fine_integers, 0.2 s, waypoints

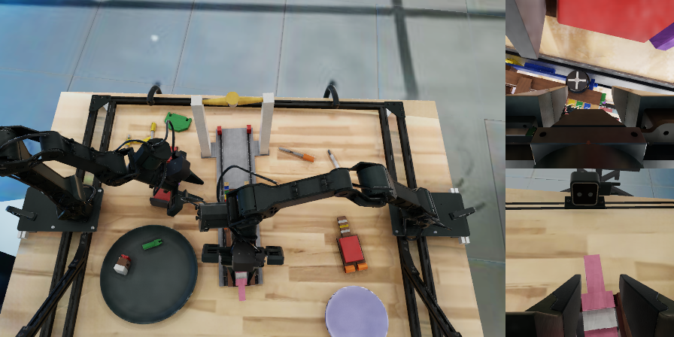R -187 9 109, -74 4 -67, 3 100 2, 27. L 56 132 51, -9 -81 -58, 97 6 -23, 52. Camera -307 -1 1037, 40 -1 -92, 1 -100 2
-18693,863,10859,-303,-23114,-365,2698,5625,13243,5067,15491,18556,-10398,5195

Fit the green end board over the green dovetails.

-18348,893,11243,-755,-22928,-667,2795,6861,14008,5230,15600,18522,-10300,5142
